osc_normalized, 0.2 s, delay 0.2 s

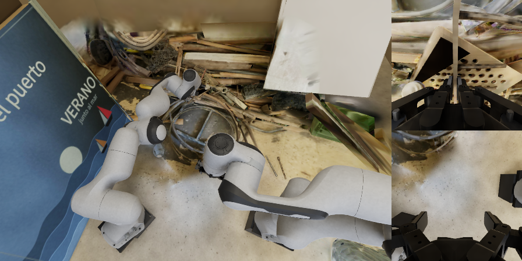R 128 -43 474, 3 -1 -100, -37 -93 0, 85. L 846 30 191, 51 -14 -85, 32 95 4, 6. Camera -119 24 1306, 48 1 -88, 3 -100 1

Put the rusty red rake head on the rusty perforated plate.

[0.000, 0.000, 0.000, 0.000, 0.000, 0.000, -1.00, -0.006, 0.005, -0.008, 0.009, 0.015, 0.016, 0.59]
